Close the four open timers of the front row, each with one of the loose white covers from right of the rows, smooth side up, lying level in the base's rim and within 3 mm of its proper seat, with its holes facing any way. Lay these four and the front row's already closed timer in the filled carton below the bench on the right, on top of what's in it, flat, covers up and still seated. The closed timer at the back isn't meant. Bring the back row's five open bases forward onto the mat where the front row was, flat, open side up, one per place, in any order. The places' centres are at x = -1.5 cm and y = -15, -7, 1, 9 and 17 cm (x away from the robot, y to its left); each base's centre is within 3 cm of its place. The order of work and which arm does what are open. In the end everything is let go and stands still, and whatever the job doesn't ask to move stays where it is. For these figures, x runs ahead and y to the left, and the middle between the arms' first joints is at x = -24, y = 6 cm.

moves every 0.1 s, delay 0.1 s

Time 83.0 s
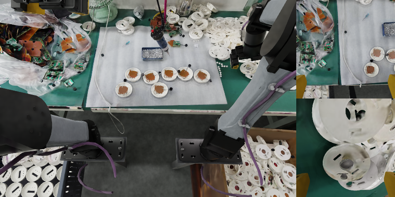C563 R605629352540592498591460490083 L448562343503588548600499495093

R505505503
R504503503
R504503503
R504503503
R504503503
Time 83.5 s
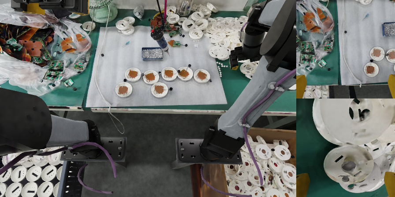C563 R605630352540592497591460490083 L448562343503588548600499495093

R504501503
R502499504
R501498504
R499499503
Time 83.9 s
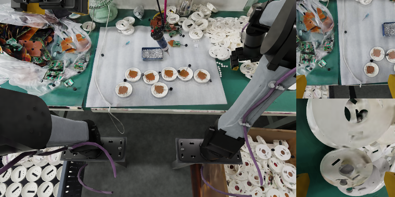C563 R606630353540592497591460489083 L448562343503588548600499495093

hold
R498501500
hold
hold
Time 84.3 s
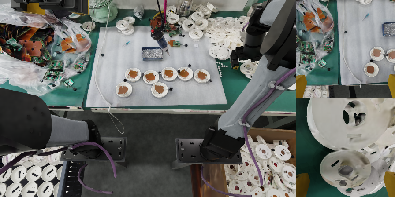C563 R606630353540592498591460489083 L448562343503588548600499495093

R500504500
R502506499
R503509499
R504510498
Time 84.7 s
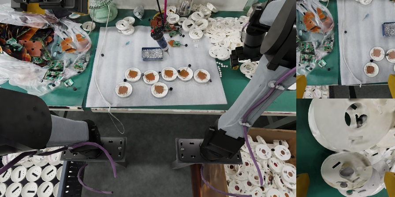C563 R606631354539592498591461489083 L448562343503588548600499495093

R503509497
R501507496
R500505495
R499505495
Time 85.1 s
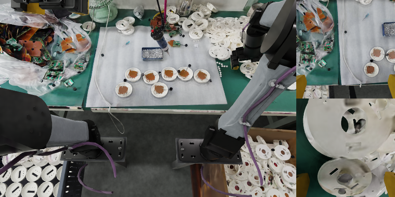C563 R607632354540592499591460489083 L448562343503588548600499495093

R499505494
R498505494
R498505494
R498505494
R499503496
